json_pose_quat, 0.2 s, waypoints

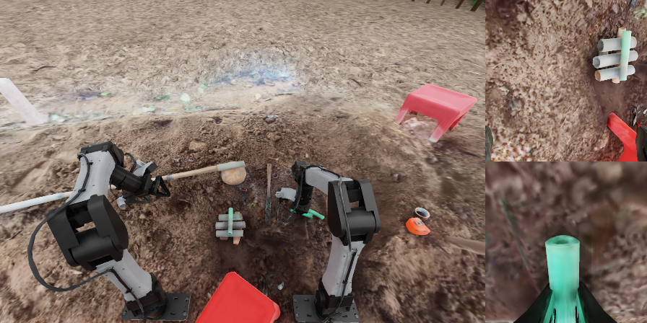R 341 -244 36, -6 -9 -99, 91 -40 -2, 16. L 298 302 201, 7 -50 -86, -3 -86 50, 96. Camera -90 8 835, 66 -1 -75, 1 -100 2
{"right": {"position": [0.341, -0.244, 0.036], "rotation": [0.020, 0.836, 0.546, -0.047], "gripper": 0.016}, "left": {"position": [0.298, 0.302, 0.201], "rotation": [0.260, 0.965, -0.003, 0.036], "gripper": 0.096}}

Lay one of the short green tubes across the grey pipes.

{"right": {"position": [0.345, -0.243, 0.050], "rotation": [0.031, 0.837, 0.545, -0.031], "gripper": 0.009}, "left": {"position": [0.299, 0.303, 0.201], "rotation": [0.260, 0.965, -0.003, 0.037]}}
